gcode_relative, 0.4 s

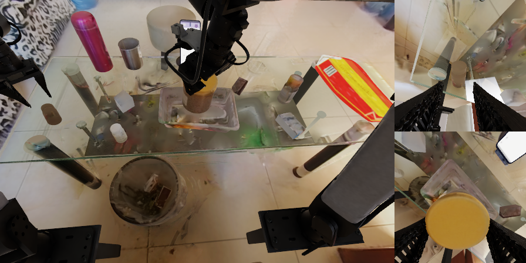R 340 -63 132, 19 19 -96, 69 -72 -1, 87. L 371 391 61, -21 -15 -97, 60 -80 -1, 54. Camera -23 -9 458, 54 -8 -84, -8 -100 4

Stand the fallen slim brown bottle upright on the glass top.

T1 G91 G1 X-13.4 Y-115.7 Z19.0 A0.0 B-0.7 C-19.0 S76.4
T2 G91 G1 X0.0 Y0.0 Z0.0 A0.0 B0.0 C0.0 S52.7
